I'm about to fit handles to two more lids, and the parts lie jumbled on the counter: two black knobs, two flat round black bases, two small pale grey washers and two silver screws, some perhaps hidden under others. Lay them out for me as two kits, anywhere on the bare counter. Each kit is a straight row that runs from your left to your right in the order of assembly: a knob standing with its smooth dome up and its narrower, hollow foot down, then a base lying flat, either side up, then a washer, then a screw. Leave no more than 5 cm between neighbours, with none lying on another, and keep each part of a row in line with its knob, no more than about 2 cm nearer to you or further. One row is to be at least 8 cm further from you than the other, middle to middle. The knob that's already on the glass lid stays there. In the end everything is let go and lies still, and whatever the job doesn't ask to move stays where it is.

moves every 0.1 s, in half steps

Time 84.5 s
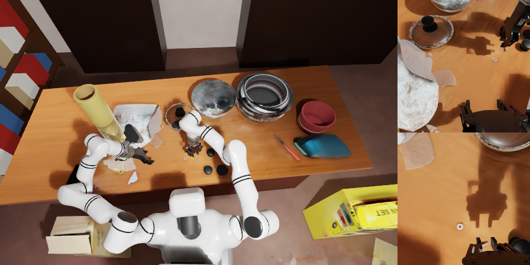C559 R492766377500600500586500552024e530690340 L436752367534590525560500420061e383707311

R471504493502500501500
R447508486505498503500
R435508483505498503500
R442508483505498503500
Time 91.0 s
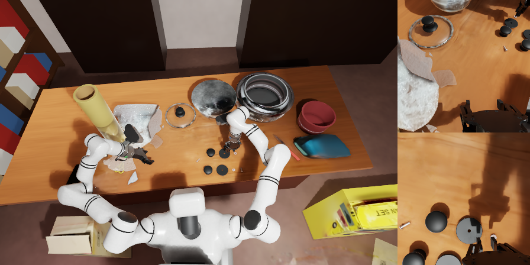C559 R537766381500600500595500530024e568695340 L436752367534590525560500420061e383707311

R374482476500564500500
R360496471500568500500
R358500472500572500500
R369506472500564500500
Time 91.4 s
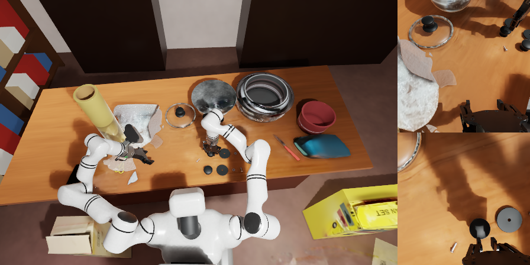C559 R511765376500600500597500476024e551695343 L436752367534590525560500420061e383707311

R384510475500556500500
R420512483500538500500
R450514488500520500500
R481508497498510499500
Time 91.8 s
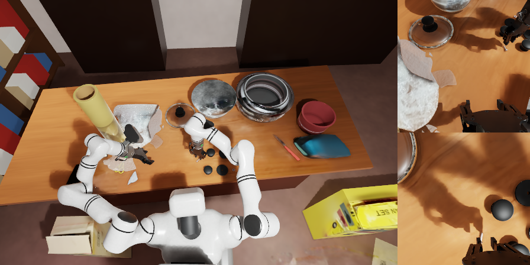C559 R497767373500600500588500453024e538695343 L436752367534590525560500420061e383707311

R494504498
hold
hold
hold
R498500496502510501500
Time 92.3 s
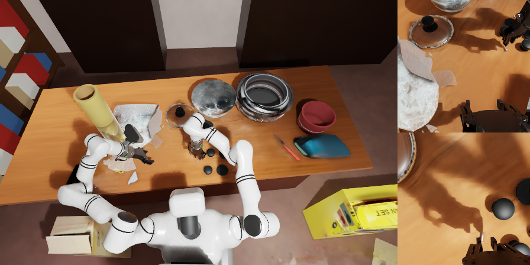C559 R496767372500600500587500451024e536695342 L436752367534590525560500420061e383707311

R494502494502518501500
R494508491500522500500
R494514491500524500500
R496522492499512502500
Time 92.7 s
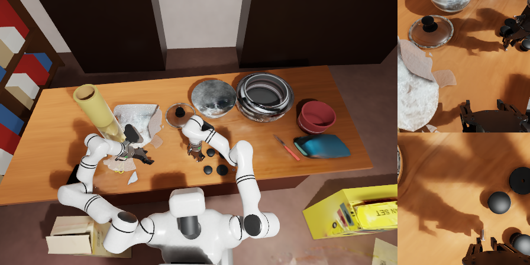C559 R495769371500600500579500438024e537697342 L436752367534590525560500420061e383707311

R499528497
R500528500
R500528500
R500520500
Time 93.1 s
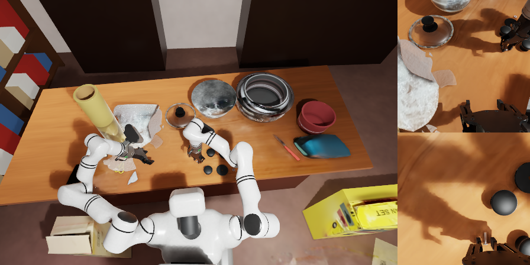C559 R495774371500600500578500438024e538700342 L436752367534590525560500420061e383707311

R501514498
R500506500500500500476
R500504500500502500476
R500502500500502500487
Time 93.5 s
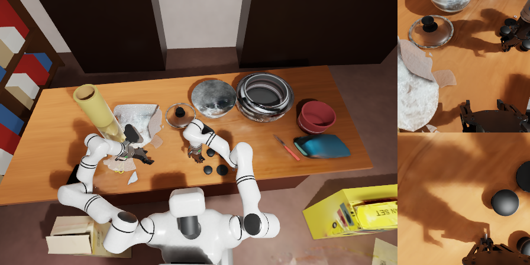C559 R495775371500600500578500438008e538700342 L436752367534590525560500420061e383707311

R500502500500500500492
R500502500500500500492
R500502500500500500492
R503490499
R504476501
R525456505
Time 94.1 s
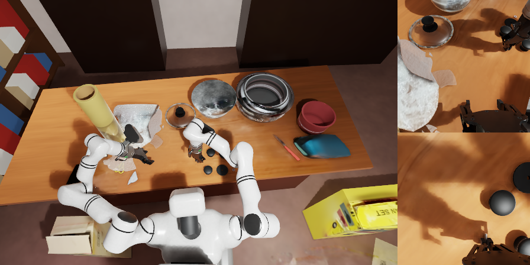C559 R496773370500600500578500438008e539699343 L436752367534590525560500420061e383707311

R544444510
R578454516
R599470518
R623486522
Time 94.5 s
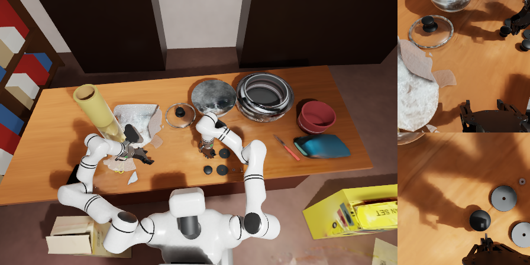C559 R511765373500600500579500439008e551696343 L436752367534590525560500420061e383707311

R631492523
R637496525
R636496524
R626500520
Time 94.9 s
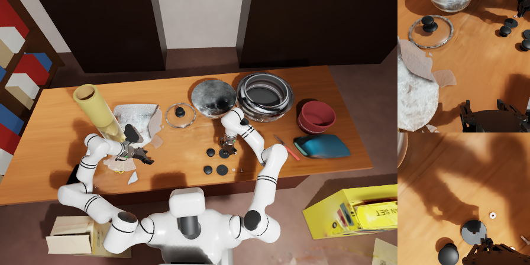C559 R538765378500600500579500439008e569697340 L436752367534590525560500420061e383707311

R618502519
R594514515
R576524512
R542532506
